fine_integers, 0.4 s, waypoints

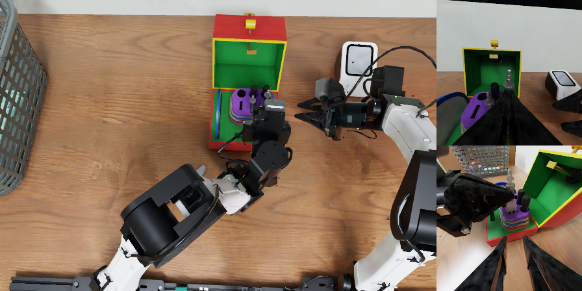R 393 -162 128, 27 87 -42, 95 -30 -1, 26. L 411 -79 148, 99 -9 -5, -9 -100 2, 5. Camera 27 26 893, 35 1 -94, 0 -100 -1
39339,-16192,12814,-17898,-13073,-11358,2584,41055,-7921,14770,22221,-757,21100,535

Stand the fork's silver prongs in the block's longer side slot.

39327,-16210,12863,-18029,-13123,-11332,2592,41118,-7707,11603,22681,-1018,20973,0
